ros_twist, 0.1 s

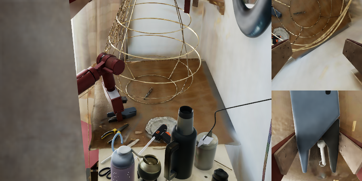R 248 18 18, 10 14 -98, 79 -61 -1, 52. L 378 385 404, -1 -2 -100, -3 100 -2, 74. Camera 1057 -1087 1084, -45 69 -57, 84 54 0

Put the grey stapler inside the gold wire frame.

right_twist: {linear: {x: -0.001, y: -0.001, z: 0.053}, angular: {x: 0.00, y: 0.00, z: 0.00}}
right_gripper: {position: 0.012}
left_twist: {linear: {x: 0.000, y: 0.000, z: 0.000}, angular: {x: 0.00, y: 0.00, z: 0.00}}
left_gripper: {position: 0.074}
